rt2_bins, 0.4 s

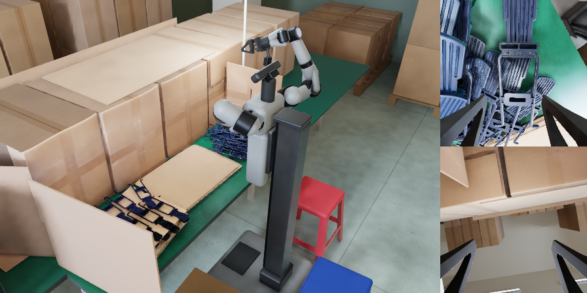R 285 -304 588, 88 6 -46, 2 98 18, 89. L 177 -290 78, 5 16 -99, -74 67 7, 65. Camera -720 1282 1277, 49 -66 -56, -80 -60 0

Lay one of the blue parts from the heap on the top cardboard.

0 128 128 128 128 128 128 2 127 128 126 129 129 130 65
